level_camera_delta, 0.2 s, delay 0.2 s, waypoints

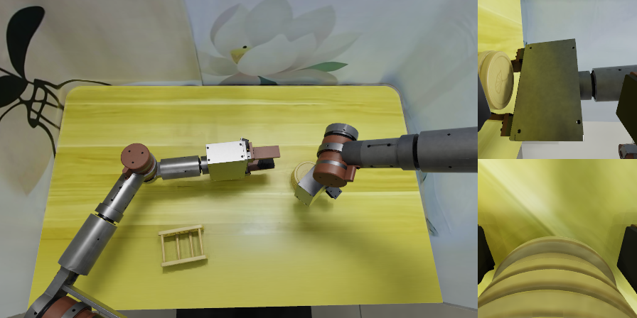R 225 753 168, 11 99 -12, -70 -1 -72, 72. L 93 644 216, 99 1 12, 1 -100 1, 72. Camera 771, 3 95 31, 100 -3 0

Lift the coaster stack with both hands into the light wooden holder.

R500500500500500500488 L500500500501500500500
